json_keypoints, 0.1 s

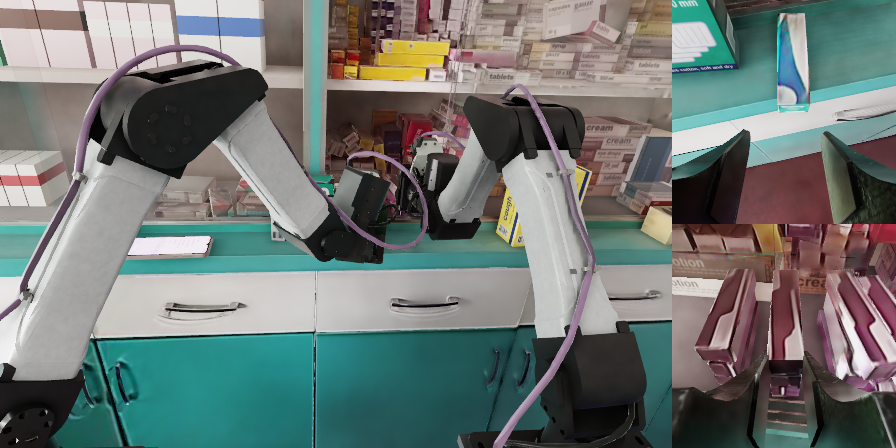R 604 -219 63, 99 12 -2, 12 -99 0, 24. L 407 -83 32, 91 -19 -36, -21 -98 -2, 58. Camera -250 8 406, 89 -8 -44, -7 -100 3
{"right": {"points": [484.4, -233.2, 65.5, 600.9, -196.9, 63.3, 606.1, -241.0, 63.2]}, "left": {"points": [297.6, -60.5, 75.2, 399.3, -121.0, 31.6, 415.4, -45.1, 33.0]}}

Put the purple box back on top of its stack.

{"right": {"points": [484.4, -233.3, 65.5, 601.3, -200.4, 63.3, 605.7, -237.7, 63.3]}, "left": {"points": [296.9, -67.7, 64.5, 400.5, -124.7, 20.7, 414.1, -48.3, 22.1]}}
